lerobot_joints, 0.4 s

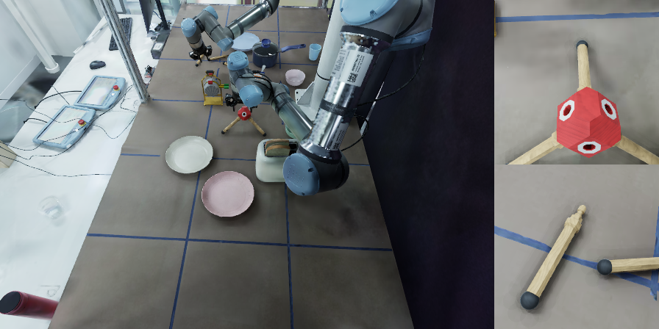R joints 49 -34 55 -104 105 113, 677 -303 80, -8 -47 -88, -95 -24 21, 40. L joints -42 -110 -111 -101 -126 27, 416 224 166, -5 -23 -97, -100 7 3, 76. Camera 371 1121 1008, 1 -57 -82, -100 -4 1
{"right_j1.pos": 48.8, "right_j2.pos": -33.6, "right_j3.pos": 55.2, "right_j4.pos": -104.3, "right_j5.pos": 105.0, "right_j6.pos": 112.8, "right_grip.pos": 45, "left_j1.pos": -41.8, "left_j2.pos": -109.5, "left_j3.pos": -110.8, "left_j4.pos": -101.0, "left_j5.pos": -126.3, "left_j6.pos": 27.3, "left_grip.pos": 85}

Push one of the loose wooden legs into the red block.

{"right_j1.pos": 50.9, "right_j2.pos": -19.3, "right_j3.pos": 25.7, "right_j4.pos": -95.2, "right_j5.pos": 101.0, "right_j6.pos": 136.6, "right_grip.pos": 45, "left_j1.pos": -41.9, "left_j2.pos": -109.4, "left_j3.pos": -110.8, "left_j4.pos": -101.0, "left_j5.pos": -126.3, "left_j6.pos": 27.3, "left_grip.pos": 85}
